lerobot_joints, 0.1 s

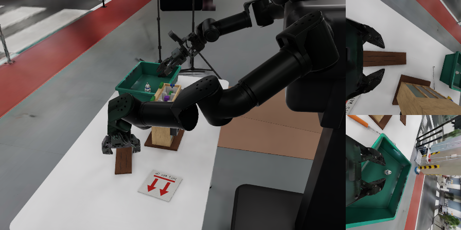R joints -50 -60 65 -76 -65 19 12, 614 -363 108, 69 33 -64, 42 -91 0, 50. L joints -63 33 -73 -54 21 24 -53, 587 205 33, 17 -43 -88, -93 -36 0, 77. Camera 152 1109 837, 21 -82 -54, -97 -25 0
{"right_j1.pos": -50.4, "right_j2.pos": -60.2, "right_j3.pos": 64.9, "right_j4.pos": -76.2, "right_j5.pos": -65.3, "right_j6.pos": 19.1, "right_j7.pos": 12.2, "right_grip.pos": 54, "left_j1.pos": -63.2, "left_j2.pos": 33.5, "left_j3.pos": -73.3, "left_j4.pos": -53.8, "left_j5.pos": 21.2, "left_j6.pos": 24.1, "left_j7.pos": -52.5, "left_grip.pos": 83}

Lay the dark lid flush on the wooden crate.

{"right_j1.pos": -50.4, "right_j2.pos": -60.2, "right_j3.pos": 64.9, "right_j4.pos": -76.2, "right_j5.pos": -65.3, "right_j6.pos": 19.1, "right_j7.pos": 12.2, "right_grip.pos": 55, "left_j1.pos": -62.8, "left_j2.pos": 31.1, "left_j3.pos": -73.5, "left_j4.pos": -50.0, "left_j5.pos": 20.8, "left_j6.pos": 22.3, "left_j7.pos": -52.3, "left_grip.pos": 84}
